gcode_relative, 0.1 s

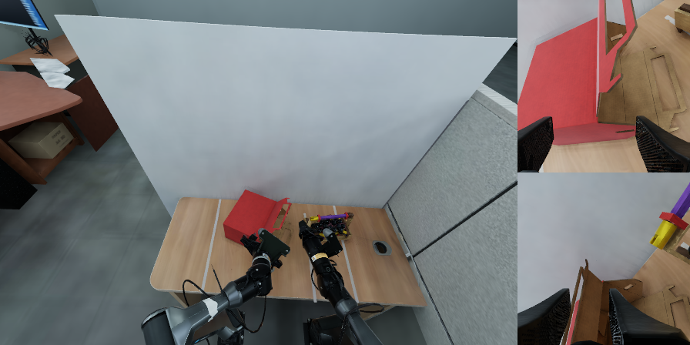R 296 -83 212, 95 22 -23, -9 -49 -86, 33. L 237 73 174, 78 2 -63, -33 -84 -43, 72. Camera -120 79 924, 69 3 -72, 8 -100 3

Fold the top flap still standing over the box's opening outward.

T1 G91 G1 X-0.2 Y-0.1 Z0.6 A0.0 B0.0 C0.0 S33.8
T2 G91 G1 X0.1 Y-2.6 Z2.1 A0.2 B-0.9 C-0.5 S72.1
